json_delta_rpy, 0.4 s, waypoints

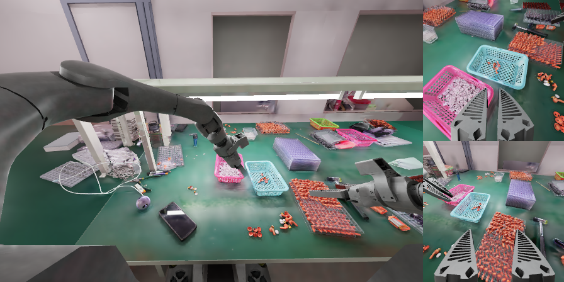R 166 -420 131, 71 18 -68, 25 -97 0, 118. L 313 -127 99, 22 -48 -85, -92 -38 -2, 30. Base. Camera -242 24 570, 88 0 -47, 0 -100 -1

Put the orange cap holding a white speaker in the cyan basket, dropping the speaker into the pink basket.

{"right": {"rotation": {"roll": 0.0, "pitch": 0.1, "yaw": 0.0}}, "left": {"position": {"x": -4.6, "y": 130.3, "z": -2.7}, "rotation": {"roll": 0.6, "pitch": -0.6, "yaw": -25.0}, "grip": 0.27}, "base": {"forward": 0.0, "left": 0.2, "turn_left": 0.0}}
